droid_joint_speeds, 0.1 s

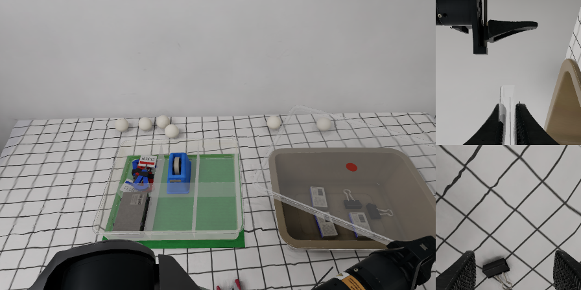R joints -42 89 -60 0 65 -1, 205 -482 127, 0 0 -100, -67 -74 0, 50. L joints -78 128 -71 -16 -55 99, 171 -271 155, 43 -90 0, 0 0 -100, 6. Camera 13 18 546, 69 2 -73, 0 -100 -3

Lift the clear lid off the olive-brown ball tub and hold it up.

[0.00, 0.00, 0.00, 0.00, 0.00, 0.00, 0.50, 0.03, -0.06, 0.03, 0.01, 0.03, -0.02, 1.00]
